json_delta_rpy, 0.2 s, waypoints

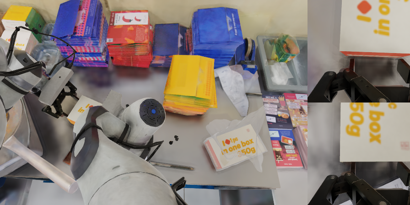R 369 142 20, 15 40 -91, 93 -37 -2, 71. L 441 330 23, -13 -38 -92, -94 34 0, 72. Camera 152 3 753, 41 1 -91, 4 -100 1

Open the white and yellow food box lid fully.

{"right": {"position": {"x": 5.1, "y": 0.2, "z": -2.0}, "rotation": {"roll": -1.1, "pitch": 0.0, "yaw": 1.0}}, "left": {"position": {"x": 6.2, "y": 4.3, "z": -6.1}, "rotation": {"roll": -0.3, "pitch": 0.7, "yaw": -1.2}, "grip": 0.81}}
